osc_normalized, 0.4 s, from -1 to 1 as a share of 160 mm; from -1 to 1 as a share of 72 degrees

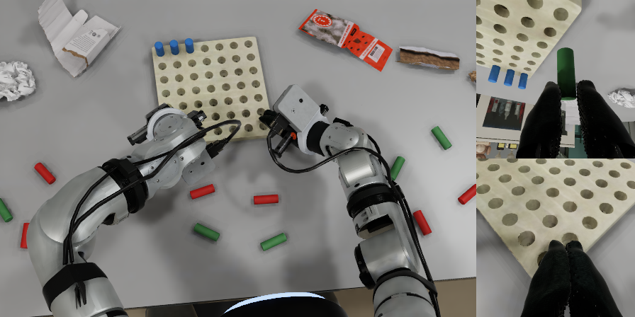R 408 -63 23, 59 64 -49, 74 -67 2, 0. L 394 107 89, 54 20 -82, -47 87 -10, 12. Camera 7 31 963, 34 -4 -94, -11 -99 0

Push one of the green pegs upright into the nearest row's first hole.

[0.000, -0.002, 0.001, 0.000, -0.003, 0.005, 1.00, -0.008, -0.071, 0.000, 0.048, 0.057, -0.084, 1.00]
